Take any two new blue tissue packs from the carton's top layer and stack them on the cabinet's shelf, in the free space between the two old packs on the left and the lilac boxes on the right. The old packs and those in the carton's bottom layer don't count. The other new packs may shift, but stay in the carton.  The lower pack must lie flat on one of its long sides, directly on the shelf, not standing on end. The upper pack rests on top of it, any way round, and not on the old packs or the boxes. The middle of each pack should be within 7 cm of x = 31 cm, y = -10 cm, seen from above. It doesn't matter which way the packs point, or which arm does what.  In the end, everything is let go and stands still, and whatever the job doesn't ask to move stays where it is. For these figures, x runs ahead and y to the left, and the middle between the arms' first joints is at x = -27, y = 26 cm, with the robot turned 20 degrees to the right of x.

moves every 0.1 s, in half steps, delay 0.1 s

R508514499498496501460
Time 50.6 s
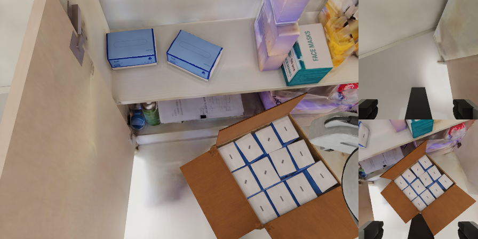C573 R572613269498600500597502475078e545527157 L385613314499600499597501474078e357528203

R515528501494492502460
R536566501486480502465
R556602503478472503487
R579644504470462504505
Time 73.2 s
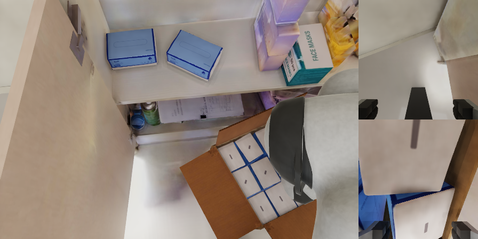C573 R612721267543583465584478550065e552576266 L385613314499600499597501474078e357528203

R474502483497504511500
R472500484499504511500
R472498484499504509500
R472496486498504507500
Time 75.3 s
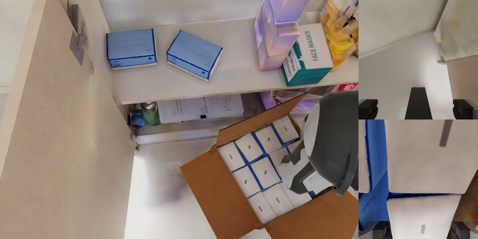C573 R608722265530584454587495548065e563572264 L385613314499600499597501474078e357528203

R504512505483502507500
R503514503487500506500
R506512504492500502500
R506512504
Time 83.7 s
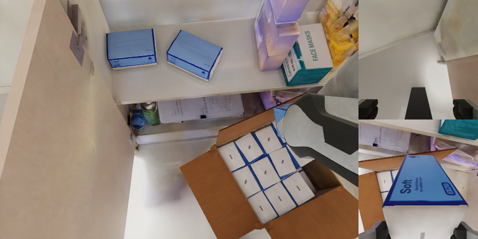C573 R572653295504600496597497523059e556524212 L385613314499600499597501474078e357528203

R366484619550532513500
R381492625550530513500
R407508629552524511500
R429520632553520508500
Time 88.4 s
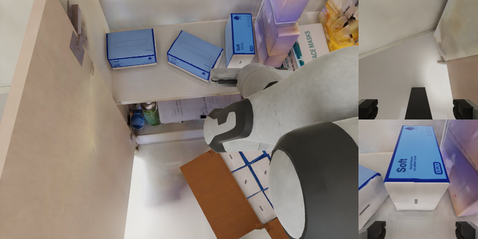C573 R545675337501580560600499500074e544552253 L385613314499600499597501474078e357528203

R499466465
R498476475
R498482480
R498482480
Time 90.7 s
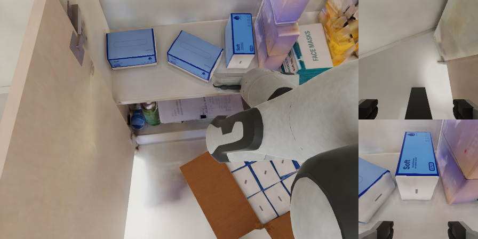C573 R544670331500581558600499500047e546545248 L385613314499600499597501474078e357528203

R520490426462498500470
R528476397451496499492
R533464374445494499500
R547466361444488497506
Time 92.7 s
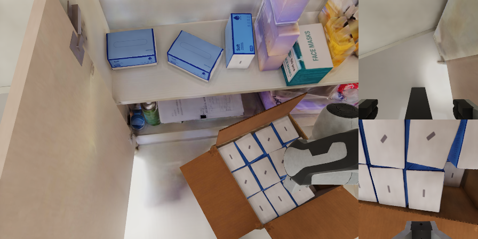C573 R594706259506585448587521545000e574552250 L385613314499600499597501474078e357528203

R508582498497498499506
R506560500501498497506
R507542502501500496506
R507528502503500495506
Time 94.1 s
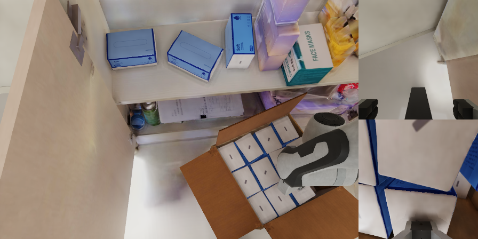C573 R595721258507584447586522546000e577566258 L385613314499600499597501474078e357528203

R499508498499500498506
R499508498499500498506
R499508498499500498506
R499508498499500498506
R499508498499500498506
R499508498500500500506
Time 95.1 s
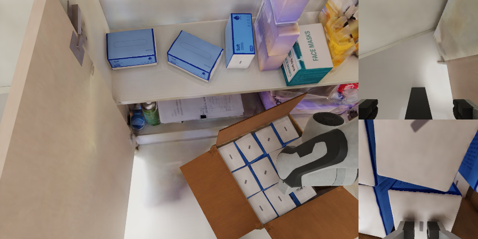C573 R596721259508584447586521546023e576566258 L385613314499600499597501474078e357528203

R501510496501500497508
R496512493502500493500
R493512492503500491500
R490514489508498485500
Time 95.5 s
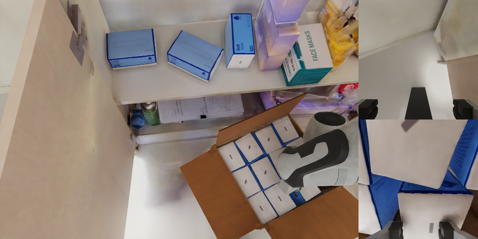C573 R597720259509585448587518546038e575566259 L385613314499600499597501474078e357528203

R485514486512498479500
R484514484516496472500
R487514485518496465500
R487510485519496460500
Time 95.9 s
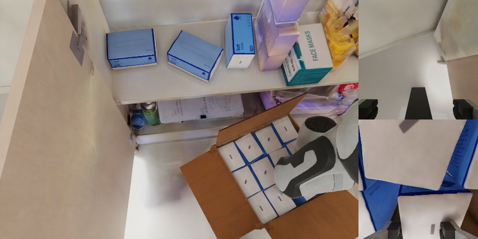C573 R597721259520587455588505548040e566567261 L385613314499600499597501474078e357528203

R487504487519496456500
R490502489515496468500
R493502490508498480500
R497500490504500492500
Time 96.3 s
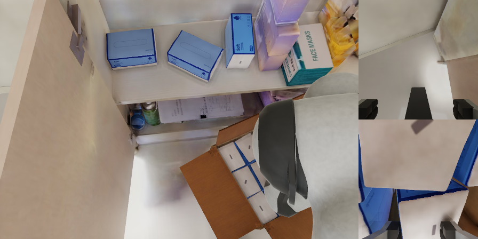C573 R595722259538585463585483550040e546572265 L385613314499600499597501474078e357528203

R503498491
R506498492
R501498491
R497498490
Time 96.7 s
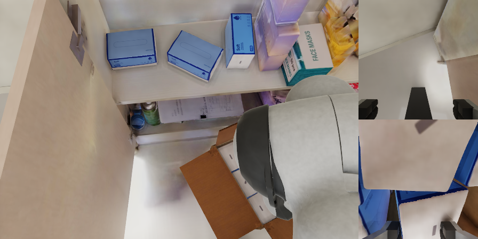C573 R596722259541584465584480550040e542574265 L385613314499600499597501474078e357528203

R495498491
R494498494
R494498494
R494498494
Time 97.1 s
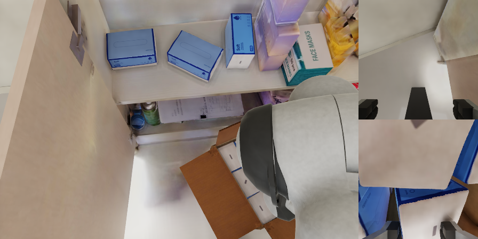C573 R596722258540585465585480549040e543574265 L385613314499600499597501474078e357528203

R494498494
R494498494
R508494504498502501535
R521490514498502501535
R521496514489502510521
R512502511479502519500
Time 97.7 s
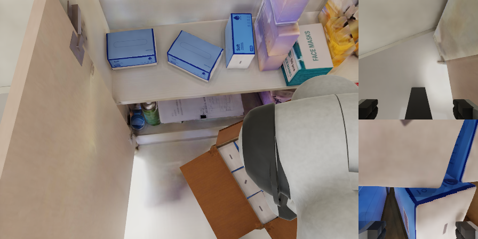C573 R598722259540585465585480549075e545574265 L385613314499600499597501474078e357528203

R503504510471504526500
R497502511468506531500
R494498514471504528500
R492494515474504525500
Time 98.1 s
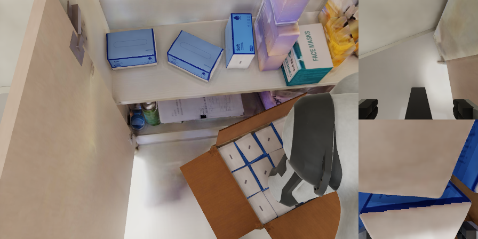C573 R599725258530583453587496549075e558574265 L385613314499600499597501474078e357528203

R490488516482502516500
R488484516489502510500
R488482514494500506500
R487482513495500504500
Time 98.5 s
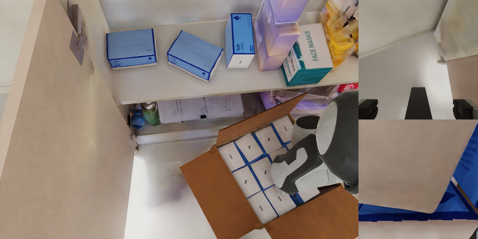C573 R600727258523581446588507548075e567574264 L385613314499600499597501474078e357528203

R489482512
R492482513
R494482513
R497482509
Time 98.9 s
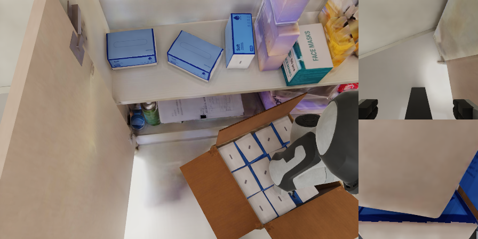C573 R599726259522580445588509547075e567573264 L385613314499600499597501474078e357528203

R497486505
R498492501
R497496497
R498500494
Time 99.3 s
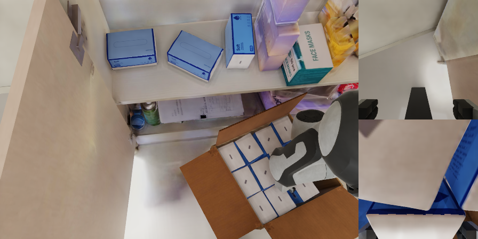C573 R599724261522580445588509547075e567572264 L385613314499600499597501474078e357528203

R498500492
R498500494
R499500496
hold
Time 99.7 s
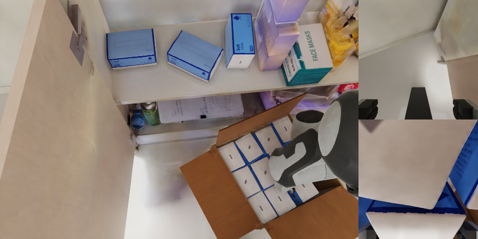C573 R598724260522580444588509547075e567572264 L385613314499600499597501474078e357528203

hold
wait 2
R503500501502500499495
R503502501502500499495
R503502501502500499493
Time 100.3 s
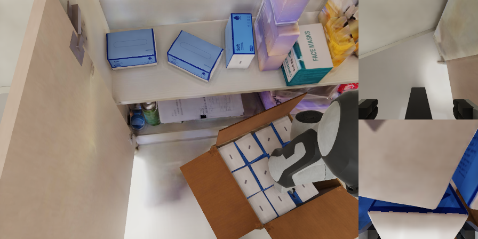C573 R598724260522580444588509547070e567572264 L385613314499600499597501474078e357528203

R502502499500500500493
R502500499500500500495
R502500499500500500493
R500484500500500500493
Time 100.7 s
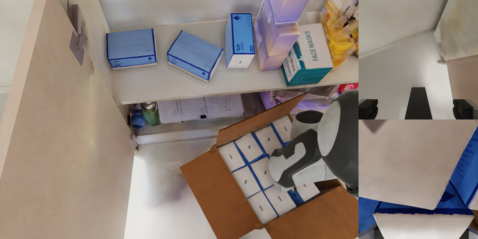C573 R598725260522580444588509548062e567571263 L385613314499600499597501474078e357528203

R501466502499500498493
R500424506501500497493
R499386509501500496495
R495352512501498496495
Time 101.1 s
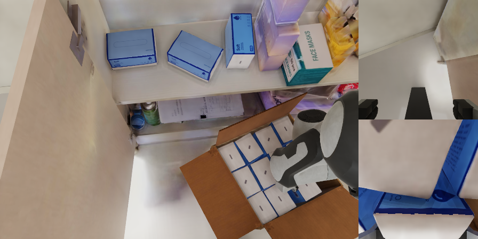C573 R599719261522581445588508547059e565565260 L385613314499600499597501474078e357528203

R493332511501498496506
R492326509
R493330504501496496500
R496364501
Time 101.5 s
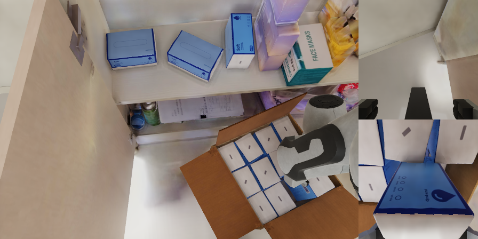C573 R598700264524581446588505547059e563551252 L385613314499600499597501474078e357528203

R499394498
R503438495
R506470494497494497500
R511488494497494497500
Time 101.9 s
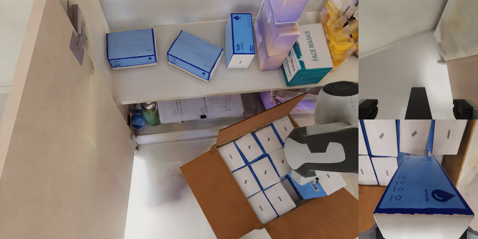C573 R596684264523582448589505546059e561538240 L385613314499600499597501474078e357528203

R513496496496494495500
R514496498496494495500
R515496500496494495500
R511496501497496497500
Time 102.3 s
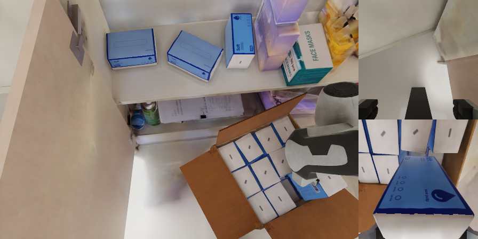C573 R597684264524581447588505547059e561538239 L385613314499600499597501474078e357528203

R507496502
R505498503
R504498505
R502498506
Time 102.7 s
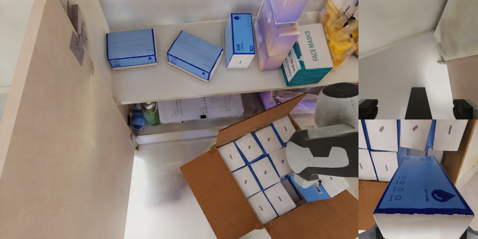C573 R598684263525581447587505549059e561538239 L385613314499600499597501474078e357528203

R502498506
hold
hold
hold
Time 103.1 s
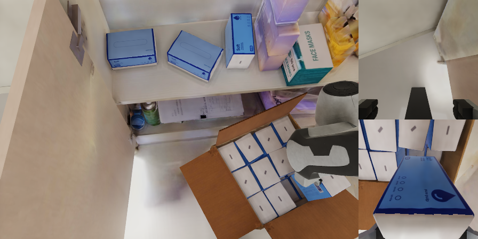C573 R598683264526581447587504548059e561538239 L385613314499600499597501474078e357528203

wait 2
R492490507505502503500
R484476516511506503500
R463442535526512508500
R441412553540516514500
R422384565551522521500
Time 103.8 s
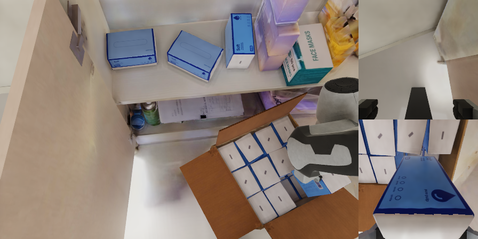C573 R596679269524584452589501546059e560534233 L385613314499600499597501474078e357528203

R413366564559524525500
R407362564560524525500
R405366564560524525500
R397382577557522521500
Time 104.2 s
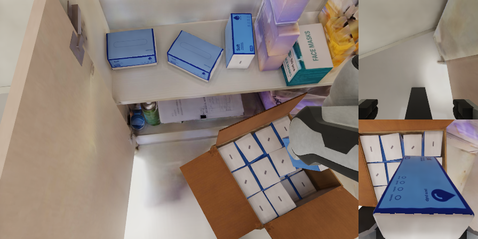C573 R585662281513595472593498536059e559526219 L385613314499600499597501474078e357528203

R388396591552524519500
R378408604550524518500
R371416615549524516500
R379426621549524514500
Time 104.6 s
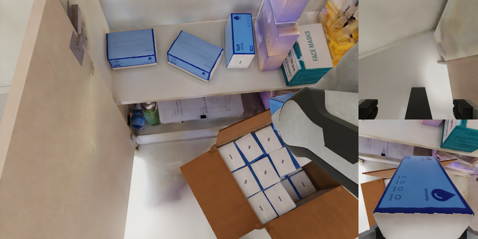C573 R569646295503600498597498525059e556522205 L385613314499600499597501474078e357528203

R389432624549524514500
R413456621552522513500
R433478618554522512500
R451506617556520511500
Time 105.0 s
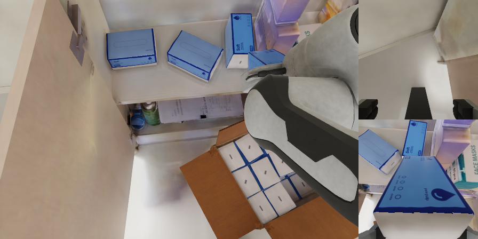C573 R552634313499597524599497514059e553522205 L385613314499600499597501474078e357528203

R464526617556520509500
R472542621551518509500
R476550628546514506500
R485558629539510502500
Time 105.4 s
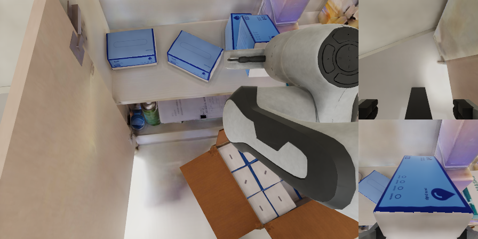C573 R545635328498586551600500505059e550525216 L385613314499600499597501474078e357528203

R494560632534508500500
R502564609525506498500
R507564588518506498500
R510564556512506498500
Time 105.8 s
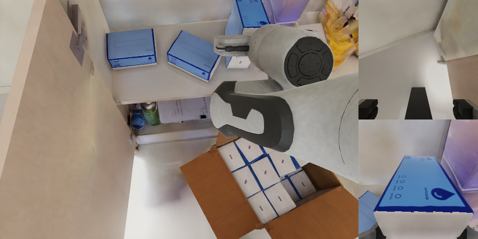C573 R542643343498578563600500502059e546533233 L385613314499600499597501474078e357528203

R511562534508506499500
R512558519506504500500
R511564509
R513562506500504500500
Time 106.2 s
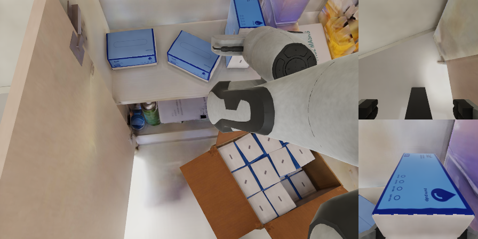C573 R542649347499576566600500502060e545540241 L385613314499600499597501474078e357528203

R513558506
R513546508
R513538508498504501506
R513532508
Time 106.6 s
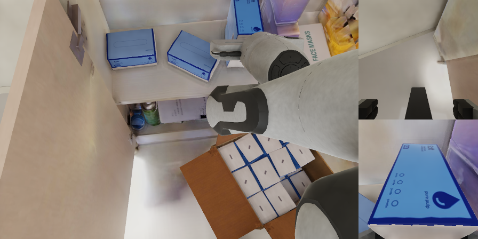C573 R542653347499575566600500502061e544542244 L385613314499600499597501474078e357528203

R513530506
R513530506
R513530506
R513528506
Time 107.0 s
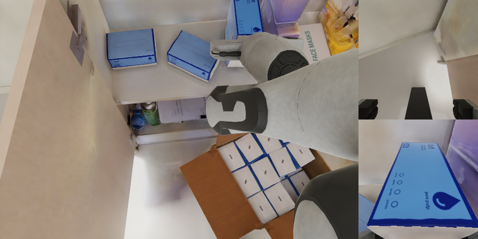C573 R542654347499576565600500502061e544542244 L385613314499600499597501474078e357528203

R512522505
R509512503
R505504503
hold
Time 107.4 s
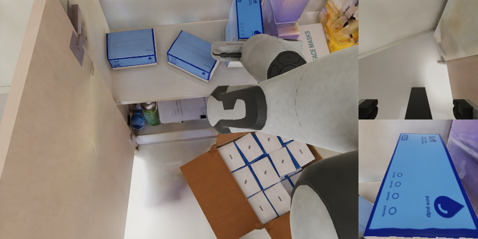C573 R543657348499576565600500501061e545544246 L385613314499600499597501474078e357528203

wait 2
R502500499502502499514
R502500499502502499513
R502498499502500499509
R499488503
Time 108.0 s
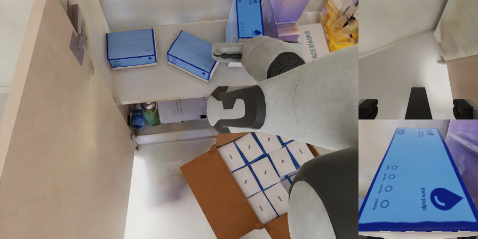C573 R544659347500577564600500499074e545545247 L385613314499600499597501474078e357528203

R497480503
R496480501
R498480488
R498480475
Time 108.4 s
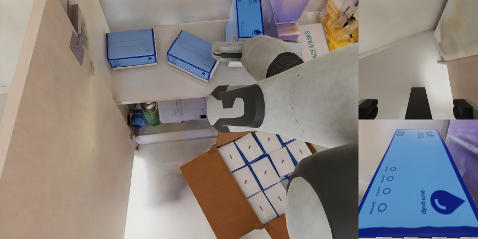C573 R544659348500576565600500499074e545546248 L385613314499600499597501474078e357528203

R502474447
R506466420
R516456392
R524448372
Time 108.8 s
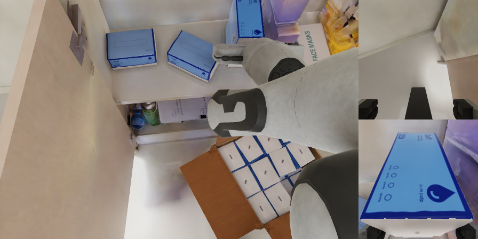C573 R544657345500575566600500499074e545544246 L385613314499600499597501474078e357528203

R526450380
R526456393
R517468423
R507480449
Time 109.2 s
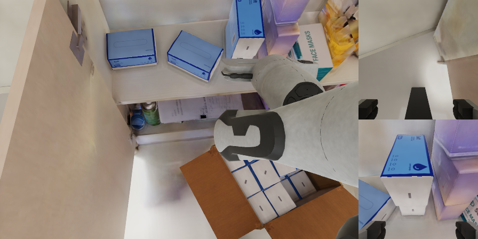C573 R548652332501575566600500499074e547537238 L385613314499600499597501474078e357528203

R502488468
R499494477
R500496479
R500494481
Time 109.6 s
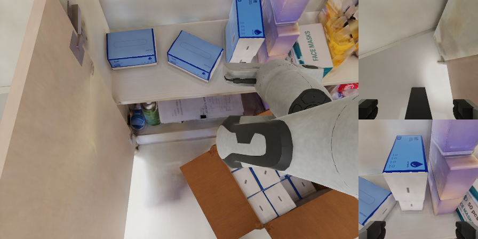C573 R548650329501575566600500498074e548534235 L385613314499600499597501474078e357528203

R501494483
R502492487
R501492491
R501496496
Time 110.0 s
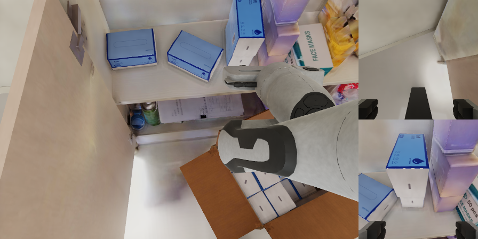C573 R548650327500576565600500500074e548534234 L385613314499600499597501474078e357528203

hold
hold
R499504504
R499504504
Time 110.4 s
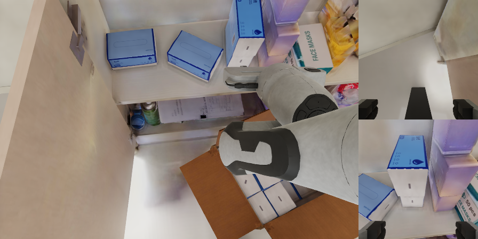C573 R548649326500576565600500501074e549533233 L385613314499600499597501474078e357528203

R499504504
R499502504
R499502504
R499502504
R497502505
R497502505
R497502505
R497502505
R499502503
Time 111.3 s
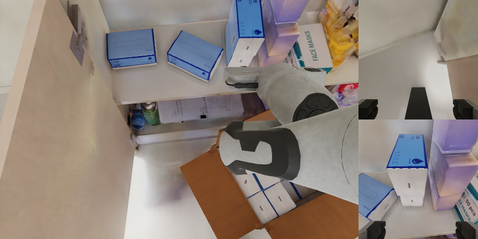C573 R548649327500576565600500501074e549533233 L385613314499600499597501474078e357528203

hold
hold
hold
hold
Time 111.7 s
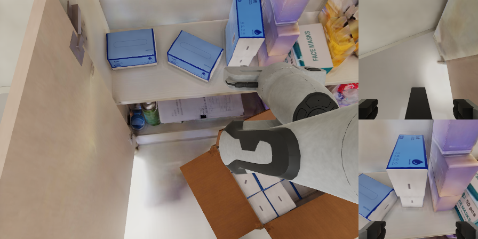C573 R548649327500576565600500500074e549533233 L385613314499600499597501474078e357528203

hold
hold
